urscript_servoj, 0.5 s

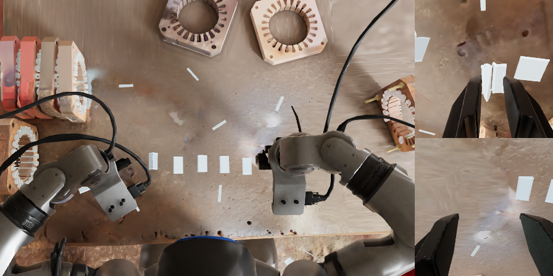R joints -118 -78 99 -21 11 -39 75, 208 -126 74, -1 -1 -100, -1 100 -1, 55. L joints -118 98 -104 -31 -11 -16 -80, 189 183 48, -3 1 -100, -51 86 3, 19. Camera 155 16 863, 12 -2 -99, 0 -100 2
servoj([-2.0617, -1.3536, 1.7321, -0.3591, 0.1995, -0.6782, 1.3072]) # right
rq_move(85) # right
servoj([-2.0576, 1.7049, -1.8146, -0.5452, -0.1879, -0.2858, -1.3955]) # left
rq_move(197) # left

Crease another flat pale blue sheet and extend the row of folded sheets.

rq_move(80) # right
servoj([-1.9616, 1.4173, -1.7768, -0.3394, -0.0116, -0.7376, -1.2278]) # left
rq_move(220) # left
